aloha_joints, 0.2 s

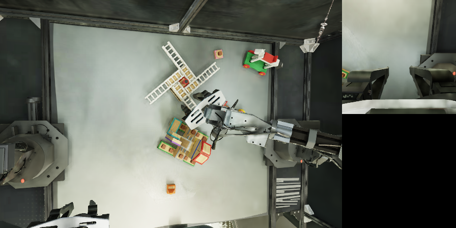R joints -16 20 11 -13 47 -138, 164 -34 45, 20 16 -97, 65 -76 1, 49. L joints -32 -30 35 -1 84 60, -100 296 195, -6 -1 -100, -2 100 -1, 36. Camera 144 198 711, -3 -24 -97, 1 -97 24
[-0.561, -0.525, 0.616, -0.016, 1.469, 1.045, 0.66, -0.283, 0.357, 0.199, -0.227, 0.824, -2.401, 0.90]

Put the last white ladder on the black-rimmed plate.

[-0.561, -0.525, 0.616, -0.016, 1.469, 1.045, 0.65, -0.279, 0.335, 0.204, -0.226, 0.836, -2.403, 0.92]
